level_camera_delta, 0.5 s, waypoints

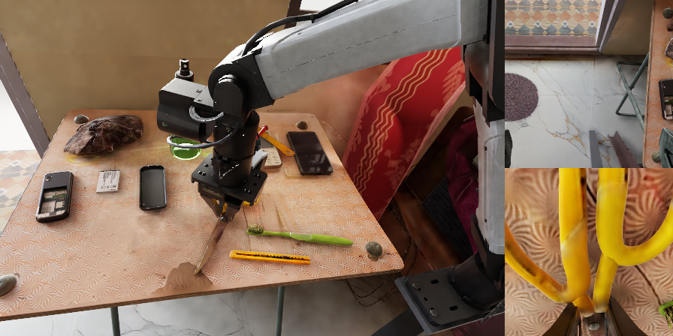R 7 384 296, 0 100 -3, 93 -1 -37, 19. L -488 94 243, -11 89 45, 96 -1 26, 98. Camera 402, 9 68 73, 99 -14 0

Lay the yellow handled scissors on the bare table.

R501506499501501498515 L500500500500500500501
